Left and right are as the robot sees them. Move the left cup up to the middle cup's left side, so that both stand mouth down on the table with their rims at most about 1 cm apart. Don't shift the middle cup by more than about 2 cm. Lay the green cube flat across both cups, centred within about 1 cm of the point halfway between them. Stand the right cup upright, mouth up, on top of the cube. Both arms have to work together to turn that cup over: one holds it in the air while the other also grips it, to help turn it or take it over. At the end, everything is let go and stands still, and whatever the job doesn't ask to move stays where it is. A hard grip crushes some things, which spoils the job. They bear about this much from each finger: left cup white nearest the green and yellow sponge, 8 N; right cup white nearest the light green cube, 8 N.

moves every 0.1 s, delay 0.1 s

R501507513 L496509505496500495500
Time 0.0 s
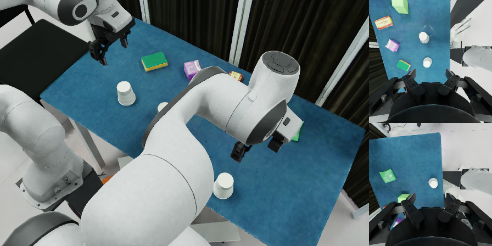C559 R538698345498600498438498422085e467610254 L441694425502600502439503421085e367611330

R501513527 L493518510492499490500
R501515531 L492521511491500488500
R501520540 L491527511489500486500
R501523545500502501500 L492529511489500486500
R502522545 L494528510489500486500
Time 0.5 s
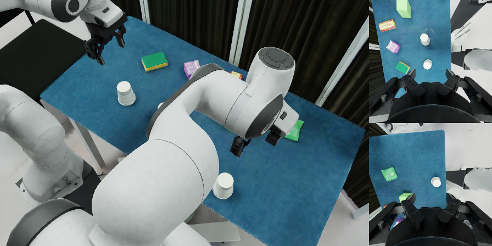C559 R539701351500600499439499421085e470608258 L438698428513599494441503419085e367610333

R502524548500503501500 L494529511489500486500
R502524550500503501500 L494529511489501485500
R501523548500503501500 L495528511489501486500
R501524549500503501500 L496529511489501485500
R502525550500503501500 L496529512489500485500
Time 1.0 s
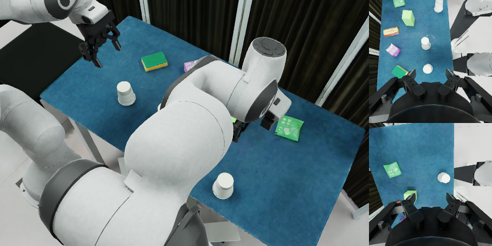C559 R539708366500600499438499422085e479604272 L433707432531593481442503418085e367608341

R502524548 L497527513490500486500
R502525550 L496526515489500486500
R502526551 L496526518489501486500
R502525548 L496525517489501487500
R502526549500503501500 L494525516488502487500
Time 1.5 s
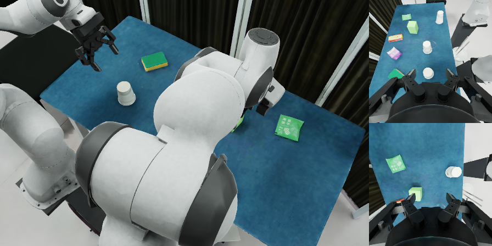C559 R540715381500600499437499422085e488603286 L430716436548583472445504417085e371605354

R502527550 L494526516488502487500
R503526547 L494524516488502488500
R504529547500502499500 L494527516488502487500
R505531547 L494529516487502487500
R505530542 L495529516489502488500
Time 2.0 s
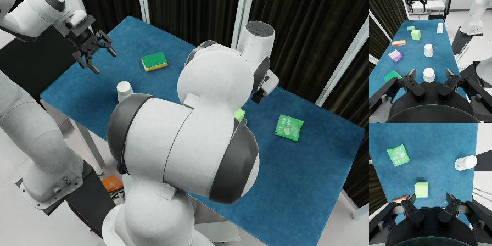C559 R540723396499600500436499423085e496605300 L427723441563568462446503416085e382604372

R504534537 L496533514489503489500
R504534531500502499500 L498533512490502490500
R503533527 L499531510491502490500
R503528521 L499526508493502492500
R502524516 L503522504495502494500
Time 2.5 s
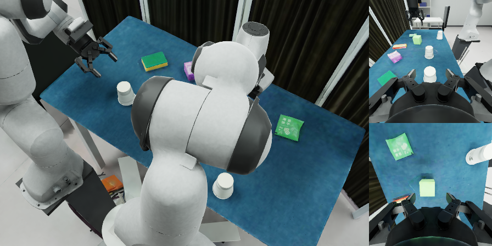C559 R540733406498600500435499424085e503610312 L426733444570555455446500416085e399610392

R502520512 L506517502497501496500
R502518509 L508513500498501496500
R502516507 L509509498499500497500
R502515506 L508508498499500497500
R502514506 L507508498499500497500
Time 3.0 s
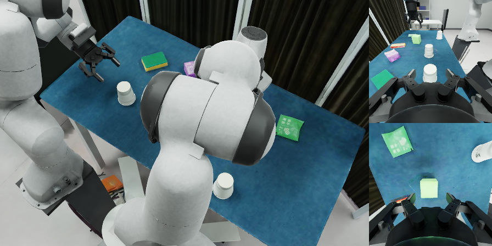C559 R540739409498600499435498424085e505612316 L428739444571552452445499417085e405615399

R502514506 L507509497
R501514506 L506510497
R501511505 L505508498
R501509505 L503506499
R502506505 L502505499
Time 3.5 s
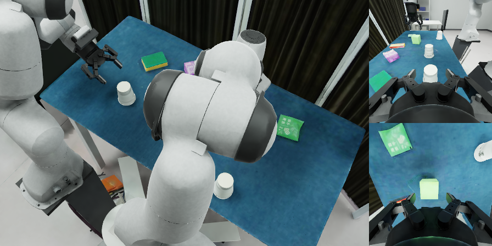C559 R540742409498600499435498424085e506614318 L430741443571551452444499417085e406616400

R502505505 L502504500
R502505505 L502503500
R502505504 L502503500
R502505504 L502503500
R501505504 L502503500
R501504503 L502503500
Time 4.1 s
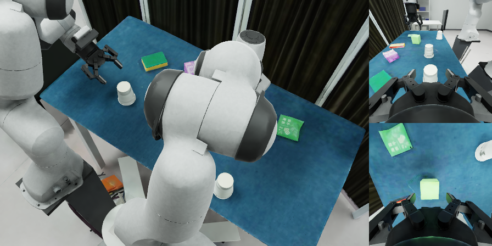C559 R540743409499600500435499424085e507614318 L430741443571551452444499417085e406616400

R501504503 L501503500
R502503503 L500503499
R502503503
R502503503
R501504502
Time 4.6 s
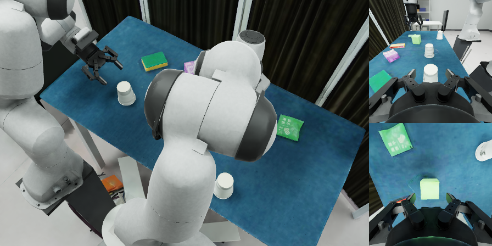C559 R540743410499600500435499424085e507614318 L430742443572551452445500417085e406617401

R501504502
R501503502
R501503502
R501502502
R501502502
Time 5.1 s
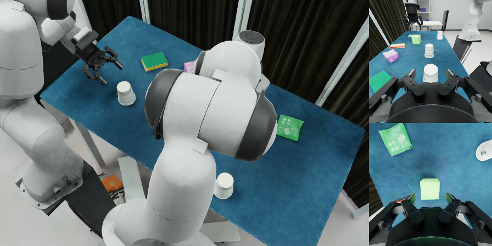C559 R540743410499600500435499424085e507614319 L430742443572550452445500417085e406617401

R501502501
R501502501
R501502501
R501502501
R502501501
hold
